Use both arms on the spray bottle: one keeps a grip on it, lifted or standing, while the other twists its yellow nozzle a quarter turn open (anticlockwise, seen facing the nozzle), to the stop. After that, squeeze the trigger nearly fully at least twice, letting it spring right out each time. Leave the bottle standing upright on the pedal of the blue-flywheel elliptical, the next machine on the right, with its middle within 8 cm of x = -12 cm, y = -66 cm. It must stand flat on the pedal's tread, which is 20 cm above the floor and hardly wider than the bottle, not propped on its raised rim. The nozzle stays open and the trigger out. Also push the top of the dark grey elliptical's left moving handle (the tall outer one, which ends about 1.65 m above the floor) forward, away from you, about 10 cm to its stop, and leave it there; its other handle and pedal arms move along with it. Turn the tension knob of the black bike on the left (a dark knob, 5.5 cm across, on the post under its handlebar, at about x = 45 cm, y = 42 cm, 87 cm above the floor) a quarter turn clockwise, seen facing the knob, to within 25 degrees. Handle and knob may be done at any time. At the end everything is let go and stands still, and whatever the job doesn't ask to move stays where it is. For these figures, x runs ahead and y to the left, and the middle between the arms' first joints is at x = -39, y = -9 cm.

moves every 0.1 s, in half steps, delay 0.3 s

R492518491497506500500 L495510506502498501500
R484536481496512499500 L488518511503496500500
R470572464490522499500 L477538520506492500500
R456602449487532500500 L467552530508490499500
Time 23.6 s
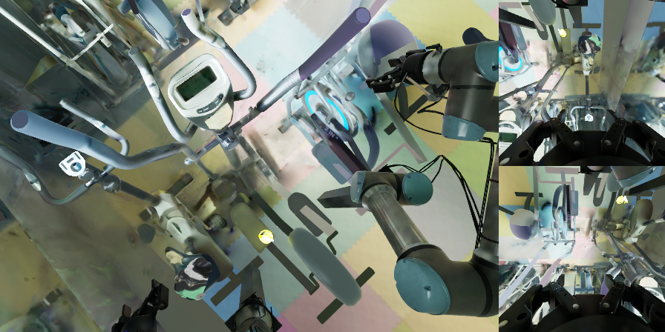C581 R592694347468587536425500433088 L429693196468586538425501434088

R444634433483542498500 L456570539511486499500
R436658421480548499500 L450582546511486499500
R429672413477554499500 L444590550514484499500
R426682408476556498500 L443596551514482499500
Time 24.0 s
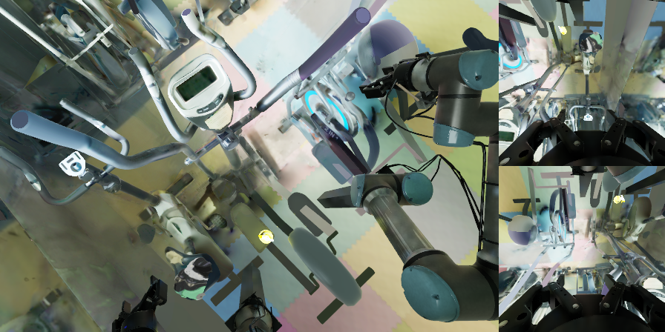C581 R588703343472589536419498441088 L426697199466585540427503432088

R423686405476558498500 L442598553514482499500
R423690402476558498500 L442600553514482499500
R424690401477558499500 L442600553514482499500
R426690399479558497500 L442600553514482499500
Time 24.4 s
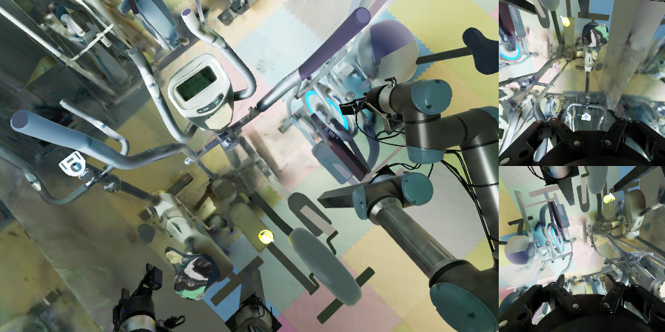C581 R580724333480593532408494461088 L420708205464583542432507427088

R430690398480558499500 L440600551516482500500
R431690396480558499500 L439600553516482500500
R434692396480558499500 L439600553516480500500
R435692394480558499500 L439598553514480499500
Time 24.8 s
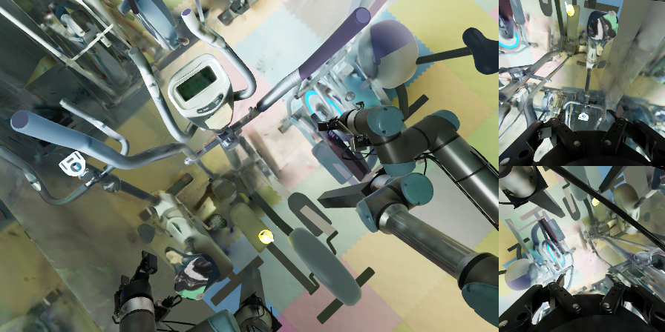C581 R570746322488596526402491485088 L413720211461581544438512423088

R438692391482558500500 L440598551514480499500
R440692391482558500500 L440598551514480499500
R442692390483558501500 L440600551514482499500
R445692389483558501500 L440600551516482500500
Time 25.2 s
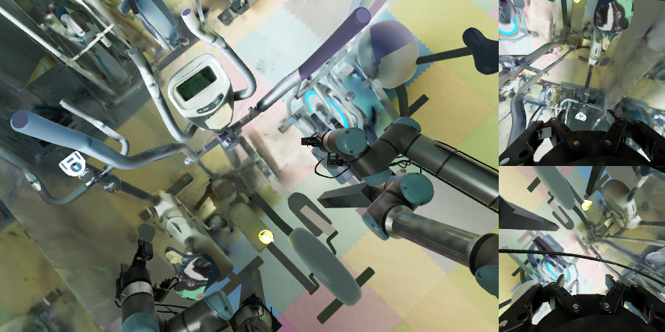C581 R561772308494598520401492513088 L404733219457578546445518419088

R446692388483556501500 L440600551516482500500
R448692385484556500500 L440600551516482500500
R451692385486556501500 L440600551517482499500
R453692383486556501500 L440600551515480497500
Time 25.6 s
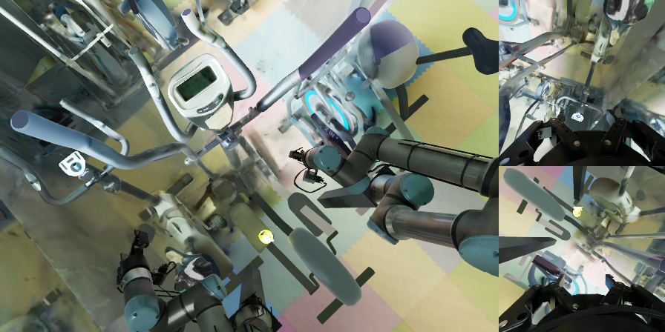C581 R554792297497599515406492534088 L398743225454575547450523416088

R455692383487556502500 L440600551515480497500
R455690383489556501500 L439598553514480499500
R458690383490556502500 L438598555516482500500
R460690381490556502500 L439598553516482500500
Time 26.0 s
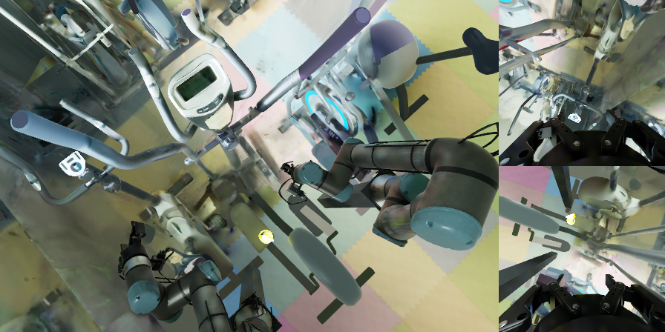C581 R548815283500600509416495555088 L391755231451572549457528414088

R462690381492556501500 L439598553516482500500
R464690379492556501500 L439598553516482500500
R466692379493556502500 L439598553516480500500
R468692378493556502500 L437598552514480499500
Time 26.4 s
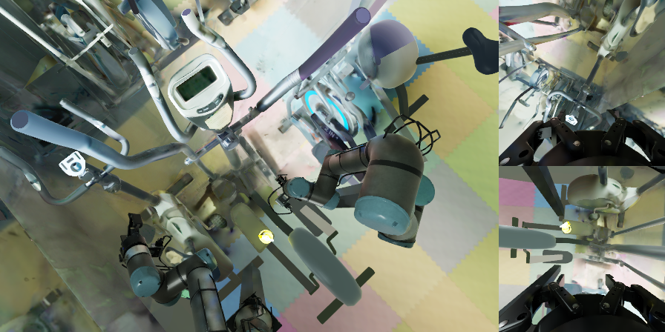C581 R542840267500600504434497575088 L383768238447569549464535413088

R471692377496554502500 L437598552514480499500
R472690376496554502500 L437600552514480499500
R476690374497554500500 L439600553516482500500
R477690373497554500500 L439600553516482500500
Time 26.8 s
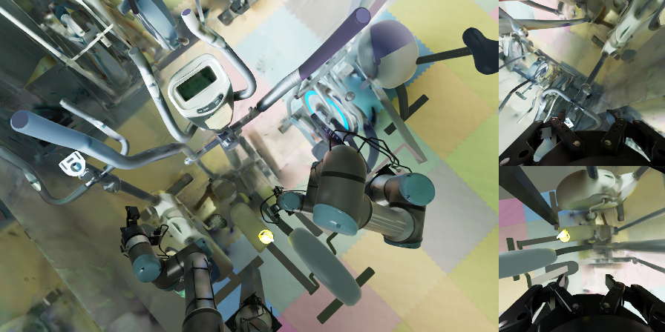C581 R538860255500600502450499587088 L377778244444567549471539413088

R480690372497554500500 L439600553516482500500
R480690372499554502500 L439600553516482500500
R483690372499554502500 L439600553516482500500
R483688372500554500500 L439600553516480500500
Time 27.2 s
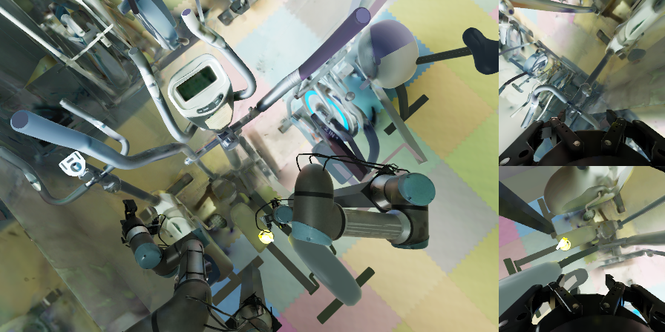C581 R535883240500600500471500596088 L370790250440564549477545414088

R483688372500552500500 L439600553514480499500
R484688374500552500500 L439598553515480497500
R485678379500550500500 L441594550514482499500
R487668386500548500500 L446588548514484499500
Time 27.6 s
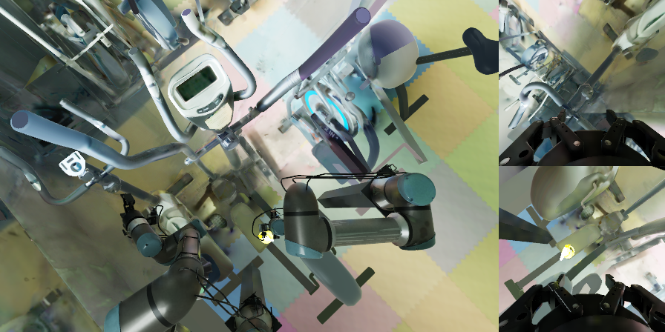C581 R532905225500600500493500600088 L362802257436561548484550415088

R490646402500542500500 L452578541513486500500
R492626417500536500500 L460566534510488501500
R494596437500526500500 L469550524508490499500
R498572453500520500500 L477538517506492500500
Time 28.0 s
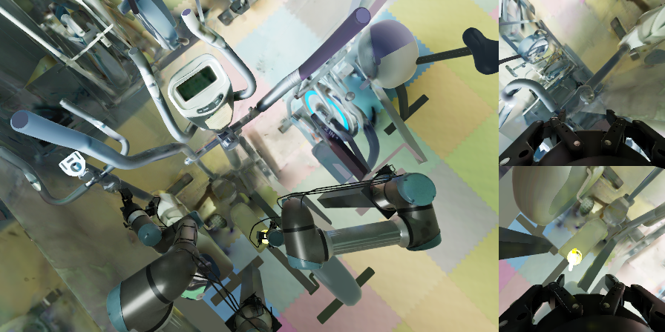C581 R530928209500600500516500599088 L355814264433558547491556418088

R499546470500512500500 L485524511503496500500
R502528483500508500500 L491516508
R502514491 L495510503
R501508496 L496506502
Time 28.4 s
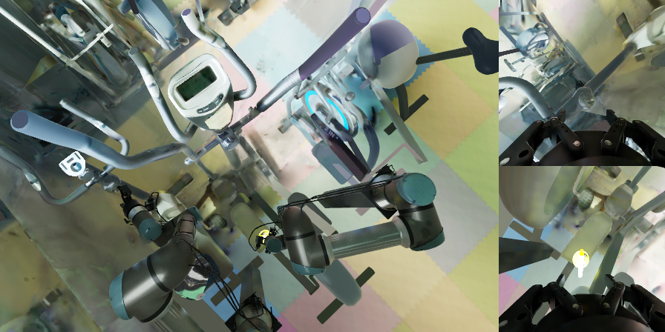C581 R529938203500600500525500597088 L352819266432557546494558419088

R501504498 L497504500
hold
hold
hold
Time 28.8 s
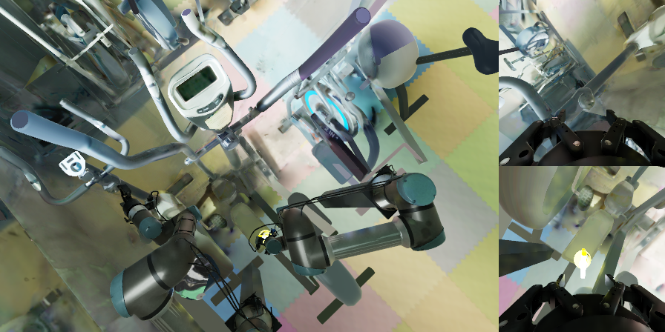C581 R529939202500600500526500597088 L352819267432557546494558419088

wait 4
R497508500500500500495 L497504503507494495500
R497516500500500500495 L493508505512490492500
R494534500500502500486 L487516510523482485493
R492548501500502500486 L481524513531474479493
R492562501500502500481 L473530516542466473487
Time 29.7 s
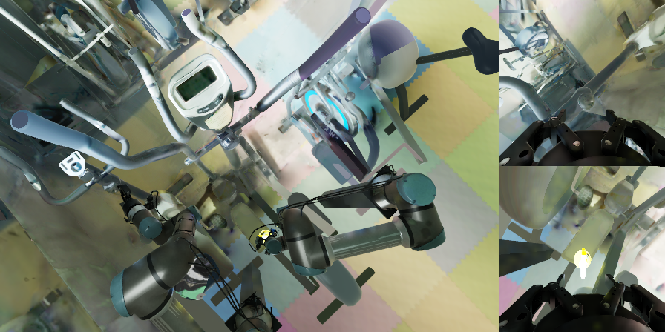C581 R529939202500600500526500596088 L351820267432557546495559419088

R490574499500504500482 L469536521549460468487
R492580501500504500484 L465540523554456465487
R492584501500504500485 L462542526557454462489
R494582500500502500492 L462542526555456463492
